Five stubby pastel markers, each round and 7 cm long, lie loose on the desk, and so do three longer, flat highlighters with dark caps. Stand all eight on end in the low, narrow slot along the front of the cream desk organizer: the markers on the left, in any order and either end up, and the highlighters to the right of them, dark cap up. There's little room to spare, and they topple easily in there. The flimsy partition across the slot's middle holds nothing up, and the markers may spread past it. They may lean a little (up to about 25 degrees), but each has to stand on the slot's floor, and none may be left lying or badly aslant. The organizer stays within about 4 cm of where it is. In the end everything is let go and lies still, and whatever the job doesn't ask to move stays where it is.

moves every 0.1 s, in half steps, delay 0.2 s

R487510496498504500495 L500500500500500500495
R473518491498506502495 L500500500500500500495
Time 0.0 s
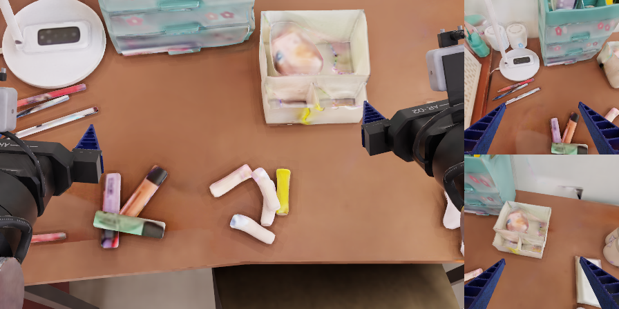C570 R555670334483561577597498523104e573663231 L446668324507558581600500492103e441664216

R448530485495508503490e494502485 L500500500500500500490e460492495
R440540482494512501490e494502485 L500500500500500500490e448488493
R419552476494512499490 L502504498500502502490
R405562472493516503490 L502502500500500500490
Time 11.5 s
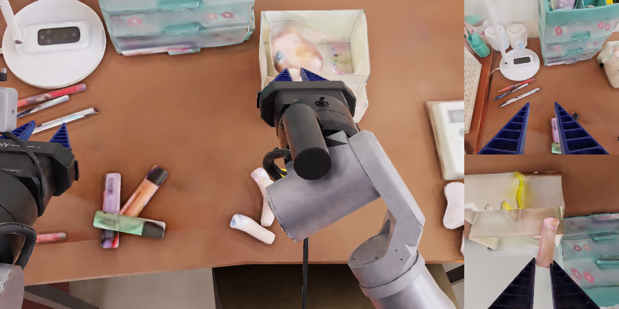C570 R523689353496568573400498497020e562661245 L446668324506558581600500492037e434662215

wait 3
R498508500501500484500
R496516501500502465500
R488542500499500480500
R491560503e521494518
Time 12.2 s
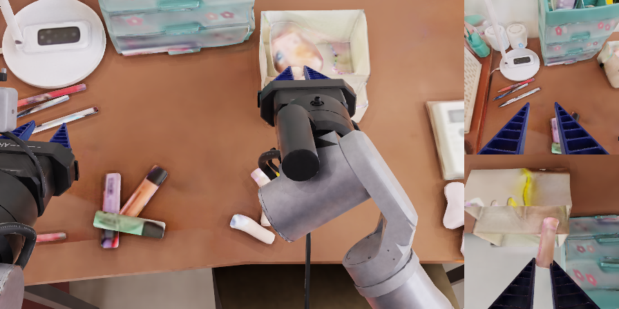C570 R524690353506568573401511499020e562660246 L446668324506558581600500492037e434662215

R504568503e529494521
R498558510
R493546505499498496500
R494536499
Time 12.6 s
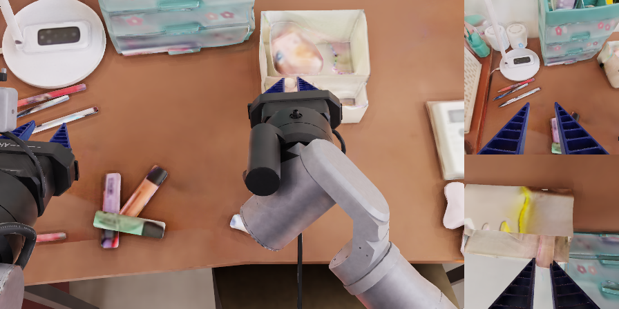C570 R522702355507567574401512498020e562659249 L446668324506558581600500492037e434662215

R492518499e502494513
R498506500e506496513
hold
hold
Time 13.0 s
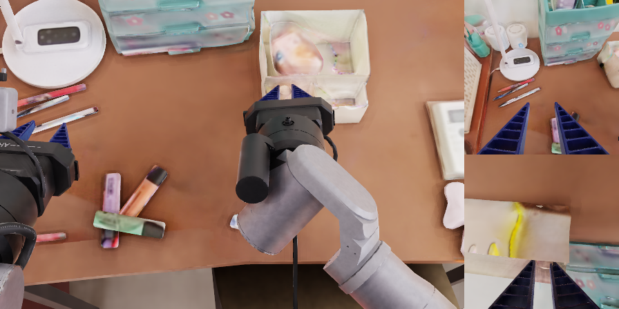C570 R522706355508567573401514498020e562659251 L446668324506558581600500492037e434662215

R498504498
R498504498
hold
hold
hold
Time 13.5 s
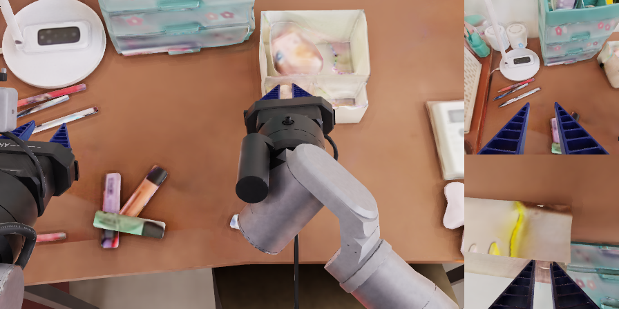C570 R522706355508568573401514498020e562658251 L446668324506558581600500492037e434662215

R500500500500500498514
R500500500500500498506
hold
hold
hold
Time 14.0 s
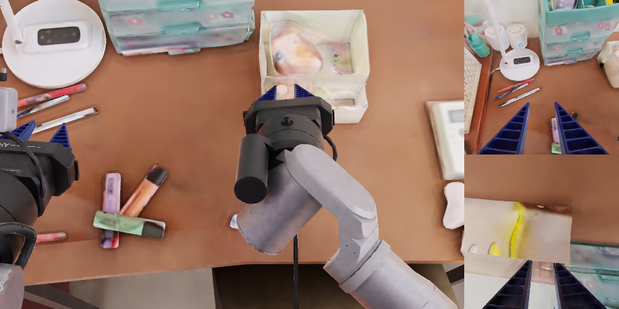C570 R522706355508568573401514498027e562658251 L446668324506558581600500492037e434662215

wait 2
R500482500
R500466500
R499452492500486490500
R501448482498472477500
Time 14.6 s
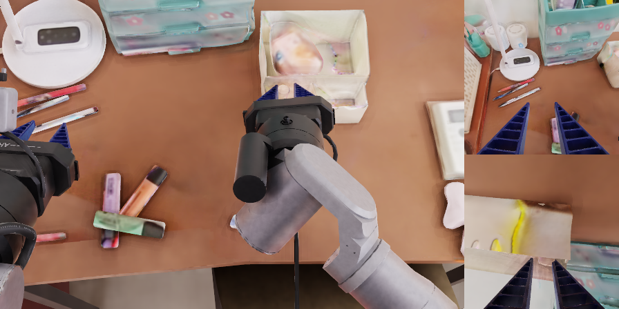C570 R521703354508568573401515497027e564658252 L446668324506558581600500492037e434662215

R498470465497452461500e576484521
R498494453497436447500e590478519
R499504449500428439500
R495506446502426441500
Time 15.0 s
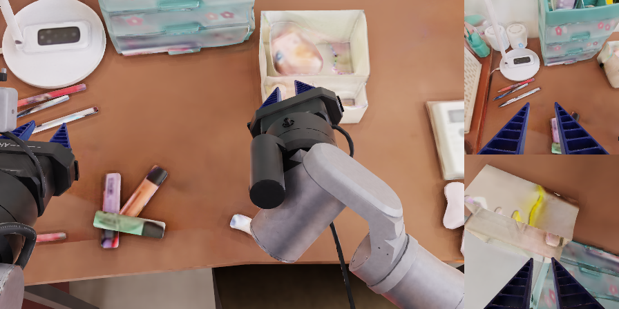C570 R521697349504568573412537470027e573656254 L446668324506558581600500492037e434662215

R497506447504428442500
R495506446506428440500
R493508446508426441500e549468510
R495508446508428441500e543470507
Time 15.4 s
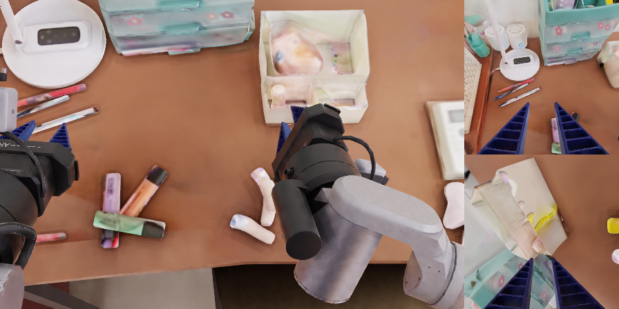C570 R521699336494567574473570434027e590649258 L446668324506558581600500492037e434662215

R497510445510430441500
R495506446514428440500
R497508445516428440500
R497506447518430440500
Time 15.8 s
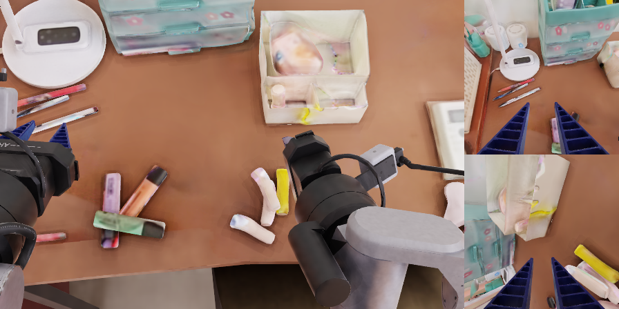C570 R520701327485566574535573442027e598642261 L446668324506558581600500492037e434662215

R497508447520430441500e514478511
R495508446522430441500e511484506
R499510445522434445500
R499508449524438445500
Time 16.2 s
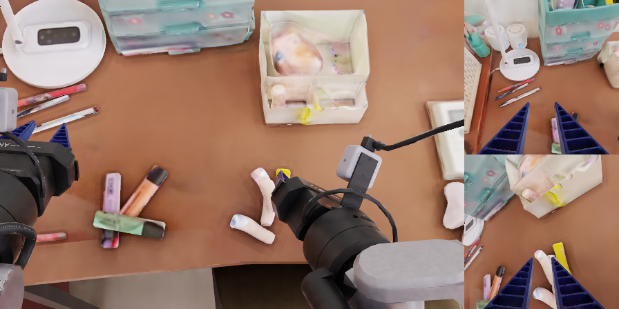C570 R520703315476564573586549486027e602635265 L446668324506558581600500492037e434662215

R499506457522448455500
R496506463516456464500
R502504474513468472500
R499502482511478482500e501504496
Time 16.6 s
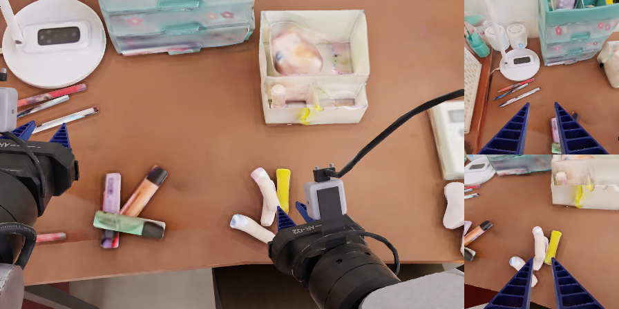C570 R520704306468562571594513531027e602632268 L446668324506558581600500492037e434662215

R500502490506488491500e503506492
R501504492
hold
hold
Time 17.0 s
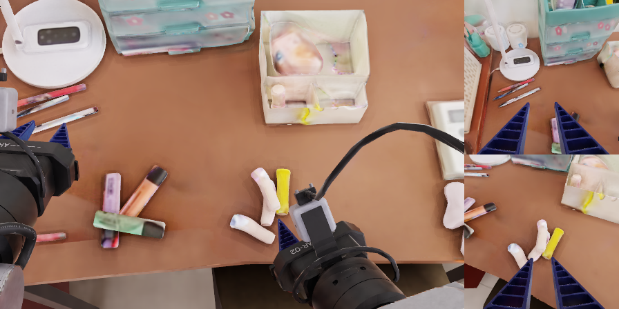C570 R520705303465561571590500545027e601632268 L446668324506558581600500492037e434662215

R500518502498502500506
R497536504498504500506
R495550507498506500500
R495558507498508500500
R490542521
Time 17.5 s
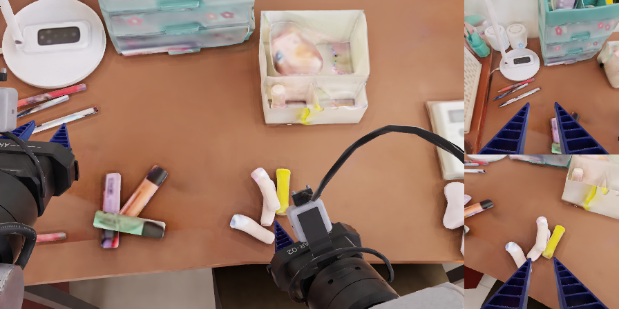C570 R519709303466562571590500543032e600634268 L446668324506558581600500492037e434662215

R486526532
R485510540
R488504534e489506504
R492500521e496506497
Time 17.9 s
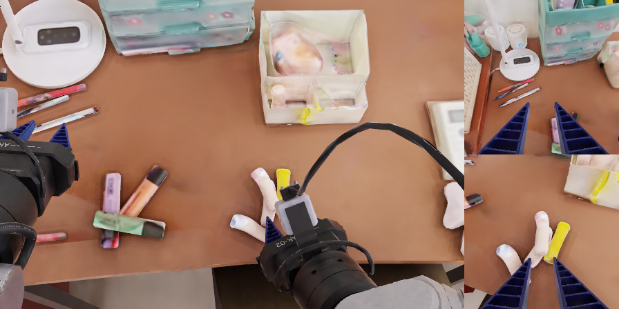C570 R517718309469563571591500541032e595638268 L446668324506558581600500492037e434662215

R499502504
hold
hold
hold
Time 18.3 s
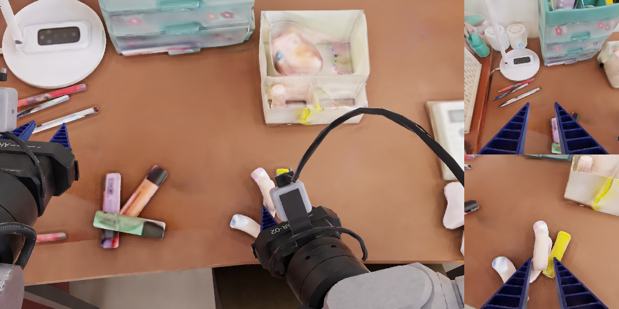C570 R516717311469562572592500540032e594639268 L446668324506558581600500492037e434662215

R498500500500500500495
R498500500500500500495
R500500500500500500490
R502500500500500500490
R502500500500500500490
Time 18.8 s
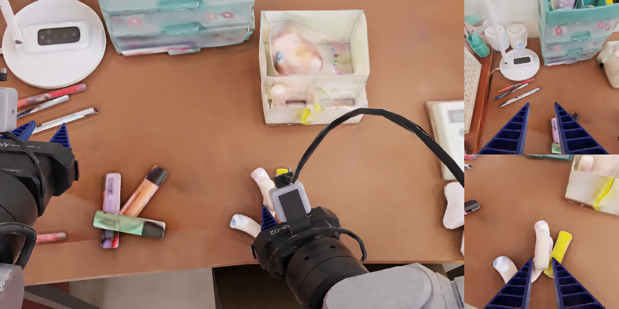C570 R515717311468562571591500540024e594639268 L446668324506558581600500492037e434662215

R500500500500500500490
R500500500500500500491
R500500500500500500495
R500500500500500500495
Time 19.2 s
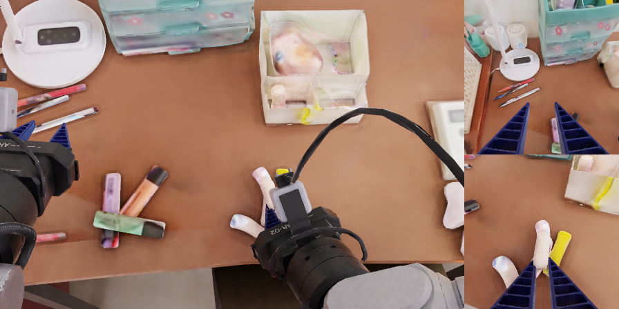C570 R516717311469562571591500540017e594639268 L446668324506558581600500492037e434662215

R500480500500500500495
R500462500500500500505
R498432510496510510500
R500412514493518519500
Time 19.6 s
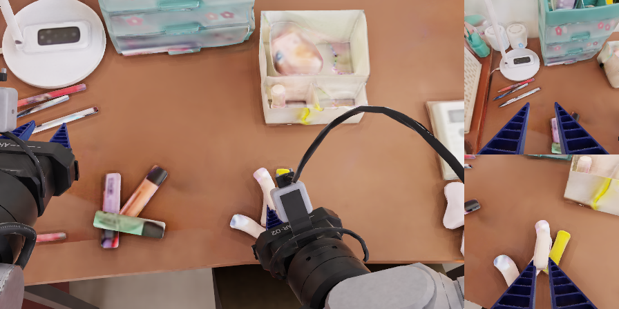C570 R516714311469563571592500540017e596637268 L446668324506558581600500492037e434662215

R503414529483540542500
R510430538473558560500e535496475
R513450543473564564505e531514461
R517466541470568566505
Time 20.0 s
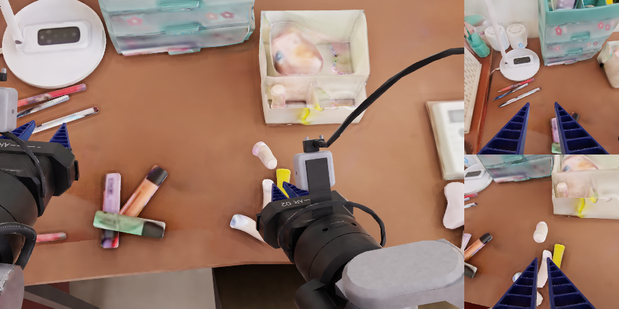C570 R517700315471564571595525517013e600633269 L446668324506558581600500492037e434662215

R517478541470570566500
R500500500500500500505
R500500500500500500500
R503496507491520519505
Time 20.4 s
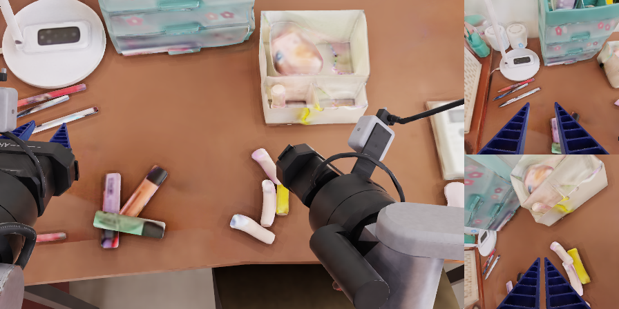C570 R519694322474565571580556478006e604636262 L446668324506558581600500492037e434662215

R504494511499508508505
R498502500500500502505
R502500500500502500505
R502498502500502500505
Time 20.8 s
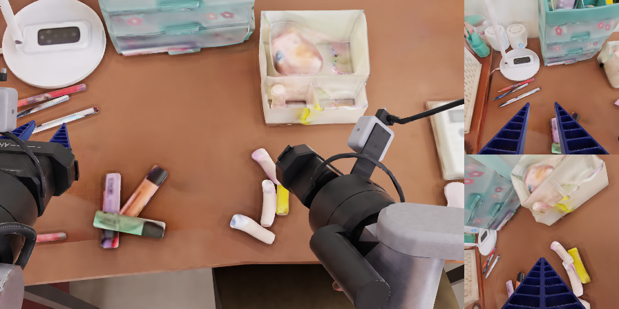C570 R519693322474566571572562469000e604636262 L446668324506558581600500492037e434662215

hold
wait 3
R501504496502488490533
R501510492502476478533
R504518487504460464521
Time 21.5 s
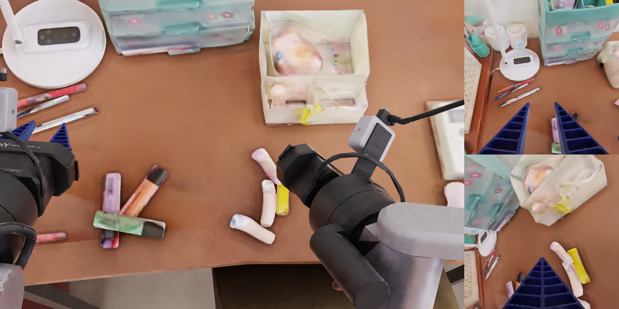C570 R519693322474566570575560472011e604635263 L446668324506558581600500492037e434662215

R505520483507448457500
R508524479510434451500
R508528477511424445500
R511526482512434453500e501468520
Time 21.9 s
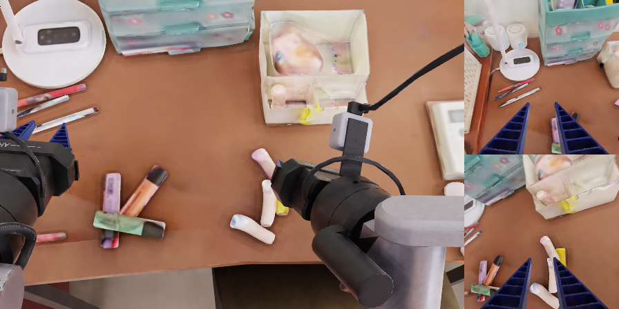C570 R520698318469572562594534508032e605628268 L446668324506558581600500492037e434662215

R507522485513442462500e500480512
R506518487509458473500
R506512491505472483500
R507506497502486490500
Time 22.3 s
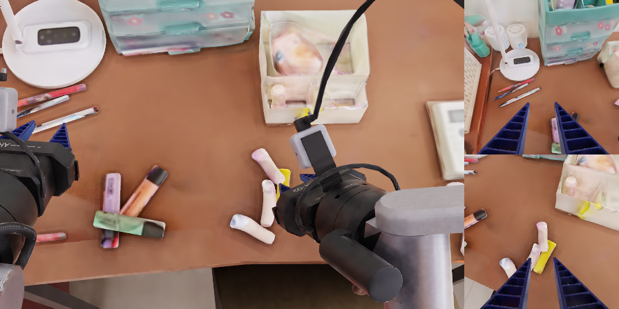C570 R521702314465576554586504550032e605622273 L446668324506558581600500492037e434662215

R504502499
hold
hold
hold
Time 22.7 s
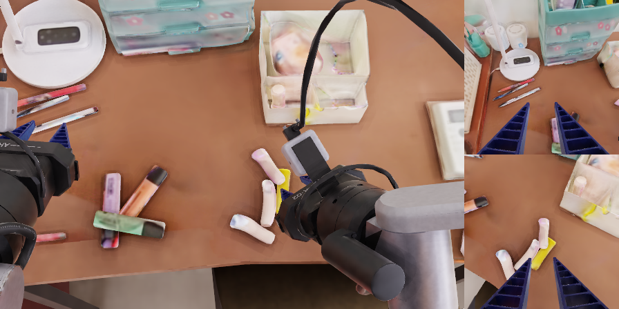C570 R522703314465577553583500555032e605621273 L446668324506558581600500492037e434662215

R511508486504504501500
R519516473506508503500
R515544474
R503560494
R494558511
R491552519
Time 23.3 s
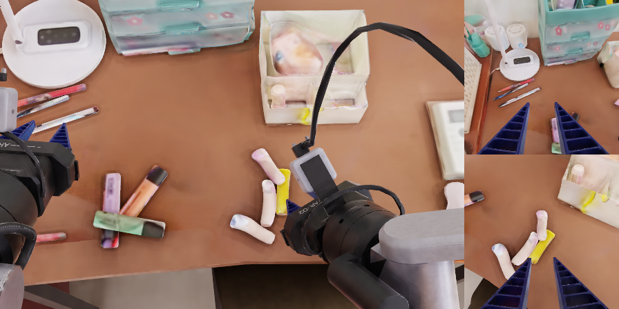C570 R523710311465575556585500553032e605625270 L446668324506558581600500492037e434662215

R484534534
R479524541
R476512543e472516509
R480510535e477514504
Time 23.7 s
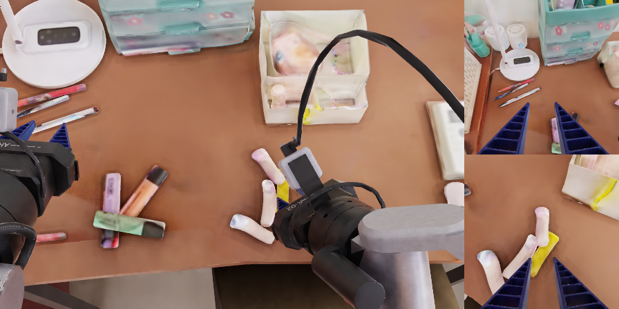C570 R520718317466576555585500552032e600630271 L446668324506558581600500492037e434662215

R491508517
R502506502
hold
hold
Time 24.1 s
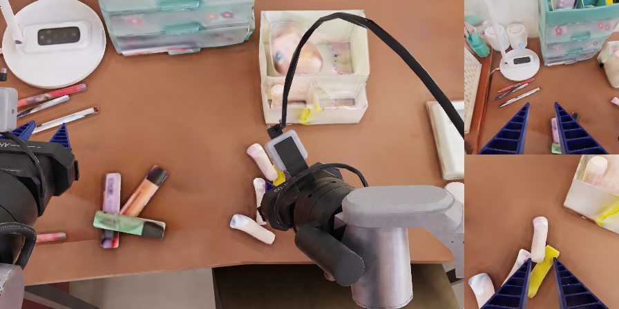C570 R517719322466576556585500552032e597632272 L446668324506558581600500492037e434662215

R494490501504502503500
R487480502506504503500
R482490513511510508500
R477502527518514511500
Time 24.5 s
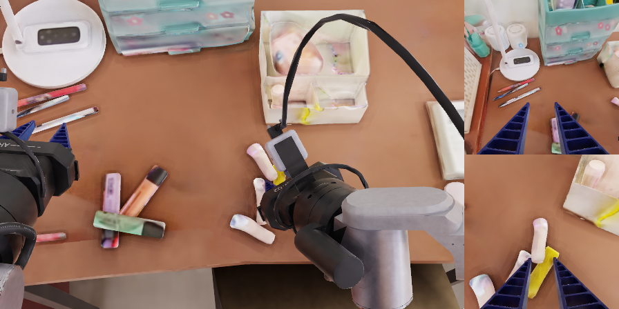C570 R517718322466574557586500551032e596633272 L446668324506558581600500492037e434662215

R490518521509510506500
R496524513
R498512512
R497502504
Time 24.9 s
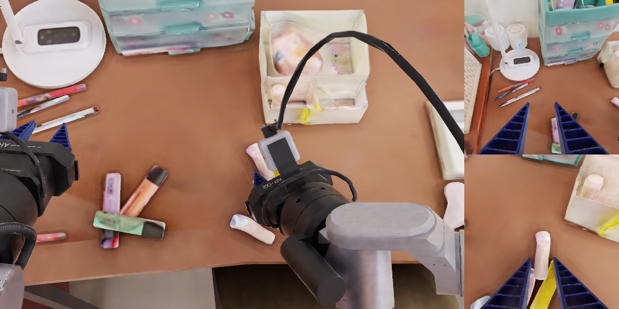C570 R513719326466568565589500546032e593638269 L446668324506558581600500492037e434662215

hold
hold
hold
R500480502
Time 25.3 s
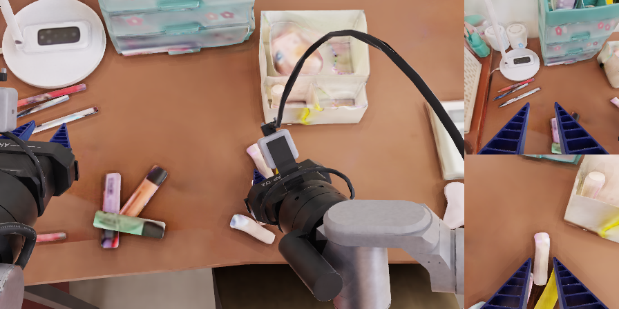C570 R513720327466568565589500546032e593638269 L446668324506558581600500492037e434662215

R500462502
R502452478502488500500
R504454450502476500500
R513474413502462502500
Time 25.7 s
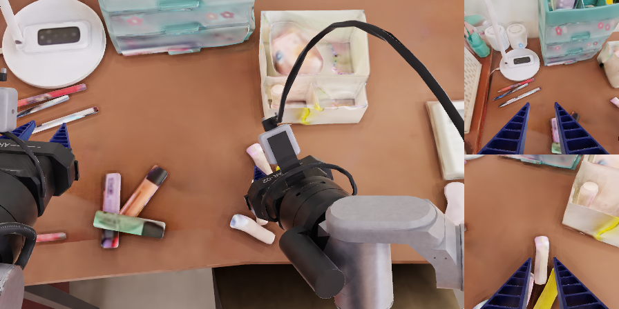C570 R513714326465568565588500547032e595636270 L446668324506558581600500492037e434662215

R515490387502452502500
R521504388500458502500
R514500407501466504500e553484448
R511500433504476503500e538494456
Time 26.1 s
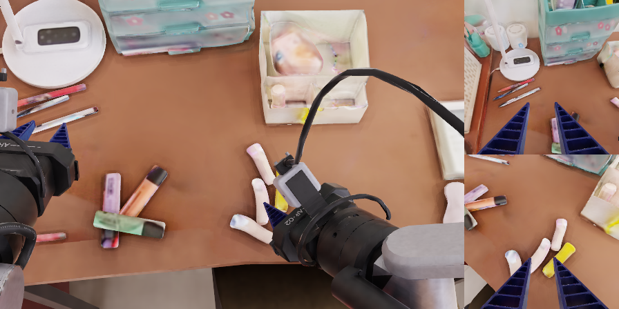C570 R515709309447565554572500570032e608628265 L446668324506558581600500492037e434662215

R510500455501484504500
R506500477502492502500
R505504493
hold
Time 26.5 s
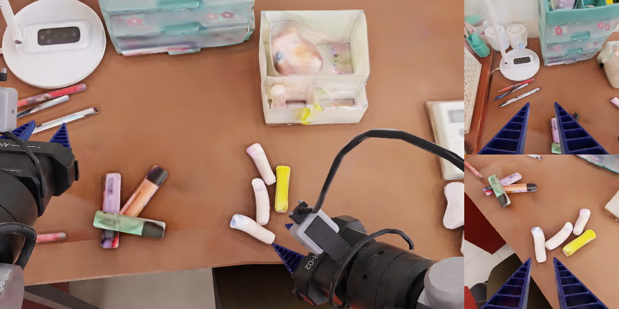C570 R518709296437563546559500581032e615626258 L446668324506558581600500492037e434662215

hold
hold
R498520502
R493542505
R491558507
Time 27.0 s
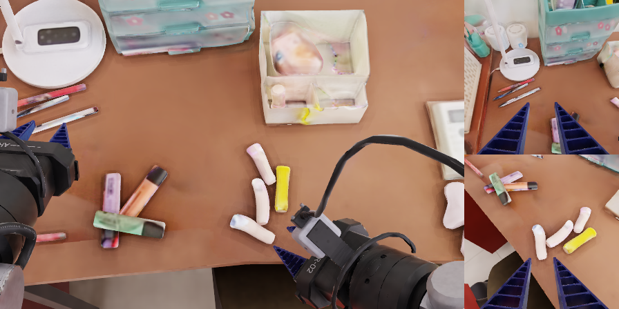C570 R517710296437563546559500581032e615627257 L446668324506558581600500492037e434662215

R492564511
R484544513
R475522516
R482506511
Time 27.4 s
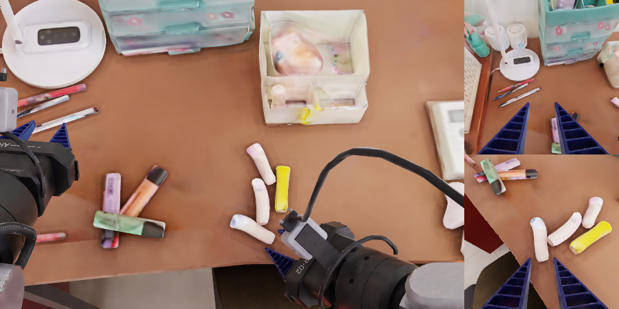C570 R514721298437563546559500580032e610634256 L446668324506558581600500492037e434662215

R497502504
hold
hold
hold
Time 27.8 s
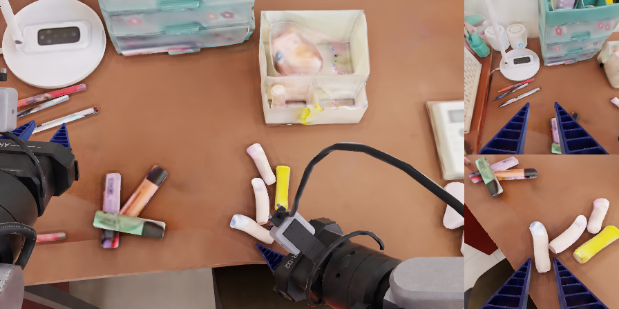C570 R512722299437563546559500580032e608636258 L446668324506558581600500492037e434662215

R502500500498500500495
R500500500500500500495
R498500500500498500490
R498502498498500500490
R500500500500500500490
R500500500500500500490
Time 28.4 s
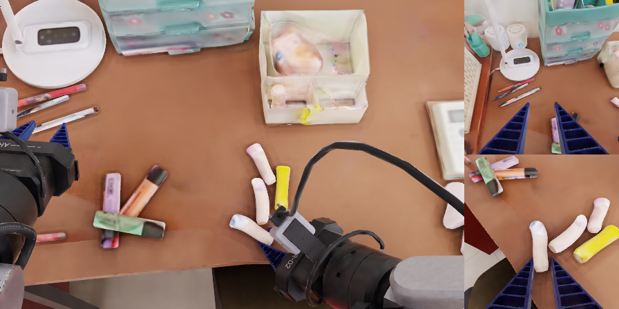C570 R512722299437563546559500581020e608636258 L446668324506558581600500492037e434662215

R500500500500500500491
R500500500500500500495
R500500500500500500495
R500482500500500500495
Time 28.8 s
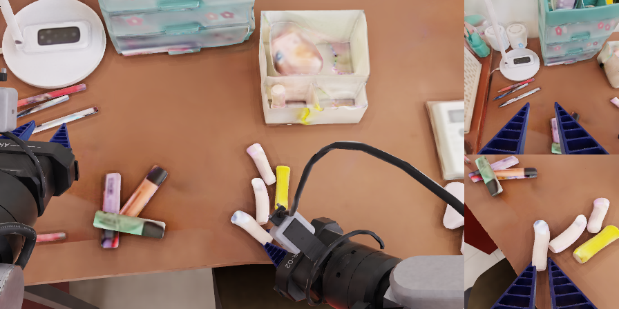C570 R512722299437563546559500581017e608635258 L446668324506558581600500492037e434662215

R500464500500500500505
R499436504498502502500
R499420504495506503500
R503410521479528515500
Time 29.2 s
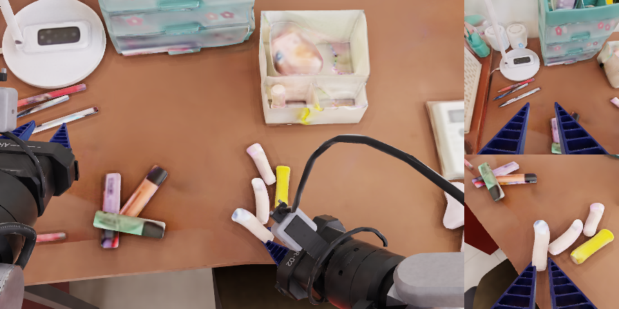C570 R513715299438564546560502580017e610631260 L446668324506558581600500492037e434662215

R507410532461550528500
R508426546456560533500
R510448548453566535500
R514464551453570537500e505514483
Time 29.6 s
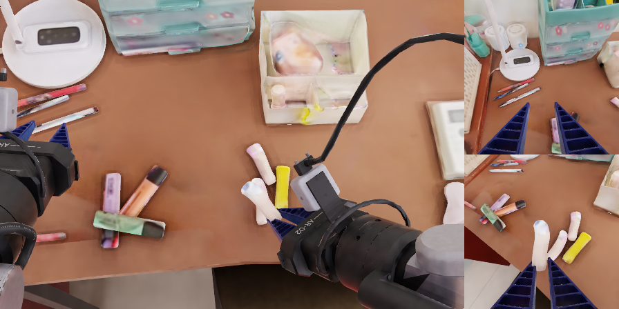C570 R514700304442566548577527558017e613623262 L446668324506558581600500492037e434662215

R516474549453572539500e504526476
R518484550454574541500
R518486552457574539500
R518492548458574542500
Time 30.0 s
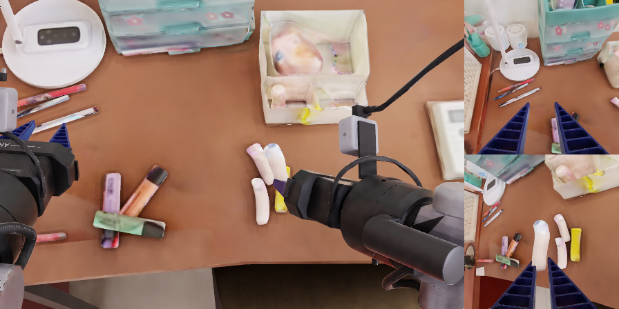C570 R516693314449569552579561497017e614625260 L446668324506558581600500492037e434662215

R518492550462576542500e479558468
R521498546460578544500e470566462
R518496548464578547500
R520496548466578545500
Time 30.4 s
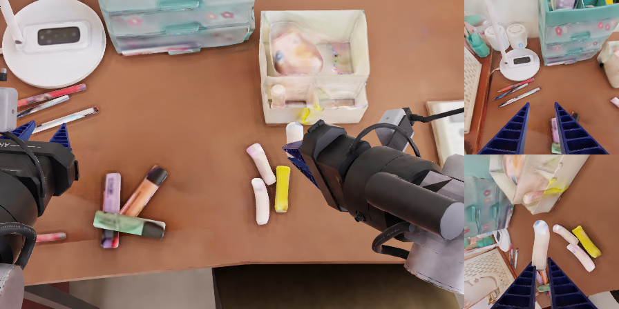C570 R520691325459571557531569435017e609636254 L446668324506558581600500492037e434662215

R520496548468578545500
R520494550472578546500
R521496546474578546500e416564469
R519496546475578549500e402562469
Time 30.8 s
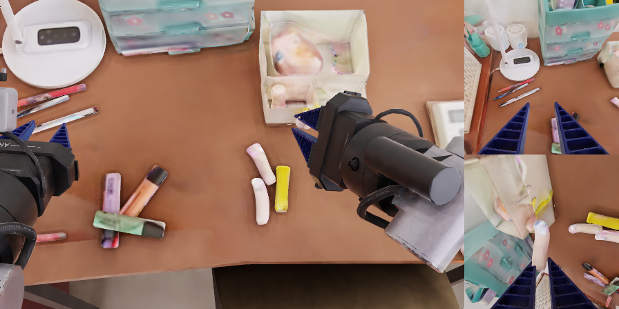C570 R524690336468573560464550421017e598649248 L446668324506558581600500492037e434662215

R521498546475580551500
R521496544479578549500
R517494543482576548500
R512496537487564540500
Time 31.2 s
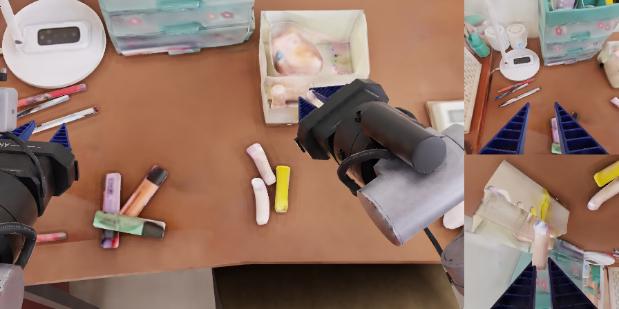C570 R528689345478574564412514454017e580659245 L446668324506558581600500492037e434662215

R511496532490552533500e463500516
R508498522492536523500e493494519
R505496517498524514500
R503500509499512508500
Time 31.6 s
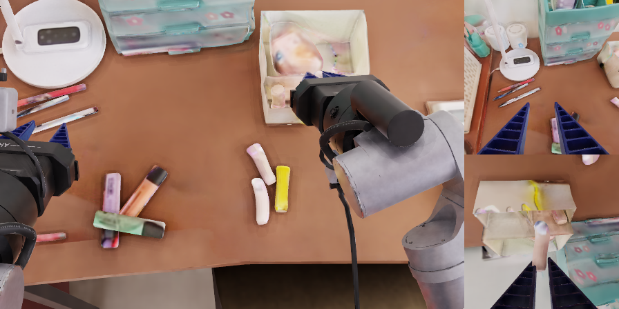C570 R530688352485575565401487492017e568660246 L446668324506558581600500492037e434662215

Re505498505
hold
hold
hold
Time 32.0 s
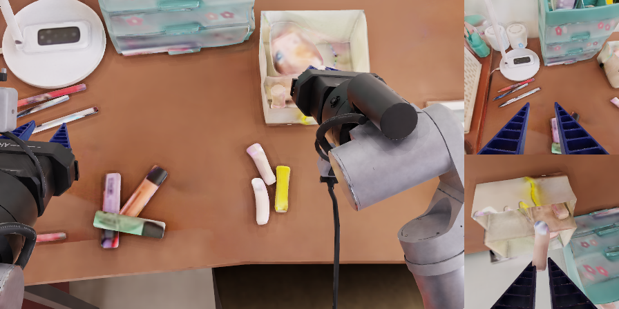C570 R531688353485575565401483497017e568660247 L446668324506558581600500492037e434662215

hold
R496516499500500498500
R492534499501502494500
R494556499
R496568501e528496503
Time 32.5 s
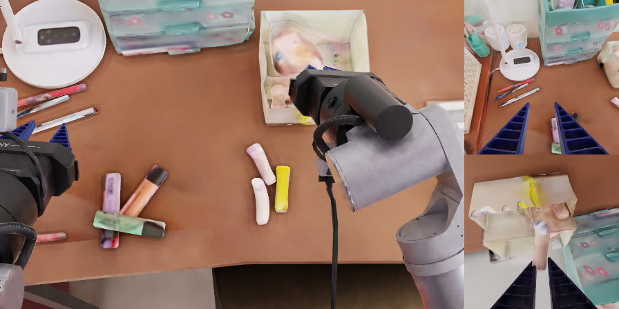C570 R530690353487574566401485497017e568660247 L446668324506558581600500492037e434662215

R502568502e535494510
R501560506
R493542505500498490500
R492532501499500484500
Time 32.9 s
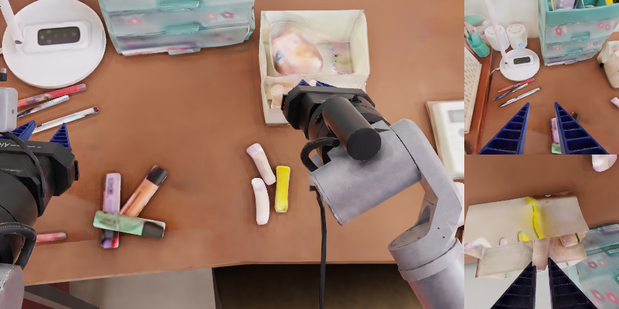C570 R529704354487574566401485498017e571660247 L446668324506558581600500492037e434662215

R488514500499500492500e503492519
R498506498e516494513
hold
hold
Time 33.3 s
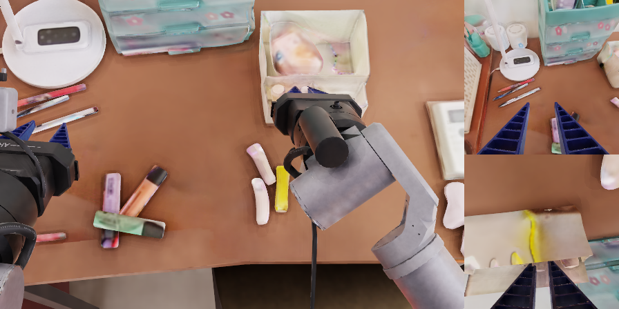C570 R528708355493575565400492498017e570659249 L446668324506558581600500492037e434662215

hold
hold
R500500500500500500514
R500500500500500500507
hold
